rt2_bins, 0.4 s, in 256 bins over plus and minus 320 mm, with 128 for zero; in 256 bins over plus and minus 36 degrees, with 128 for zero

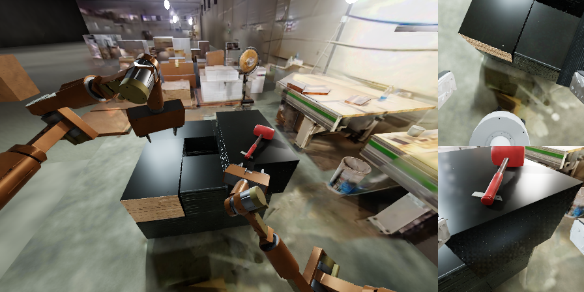R 572 -141 411, 85 -38 -37, -41 -91 0, 84. L 582 213 571, 40 21 -89, 48 -87 1, 84. Base. Camera 116 0 883, 79 0 -61, 0 -100 0

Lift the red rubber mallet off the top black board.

0 128 128 128 128 128 128 0 128 128 128 128 128 128 0 136 129 126
